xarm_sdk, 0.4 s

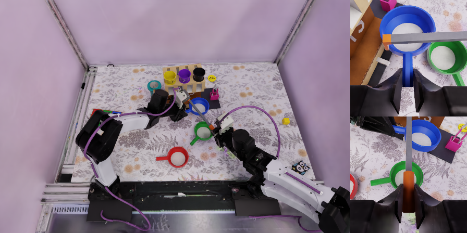R 229 -138 145, 81 50 -32, 55 -82 12, 18. L 348 -14 104, 41 -79 -45, -88 -48 5, 16. Camera -180 15 967, 50 2 -86, 0 -100 -2
right.set_servo_cartesian([229.4, -137.5, 145.4, 159.8, -70.1, 52.9])
right.set_gripper_position(175)
left.set_servo_cartesian([348.1, -14.4, 104.2, 174.1, -63.1, -56.2])
left.set_gripper_position(155)

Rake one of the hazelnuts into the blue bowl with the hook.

right.set_servo_cartesian([234.6, -143.7, 169.1, 162.6, -73.5, 31.1])
right.set_gripper_position(0)
left.set_servo_cartesian([365.7, -12.7, 121.6, 179.5, -66.2, -58.6])
left.set_gripper_position(0)
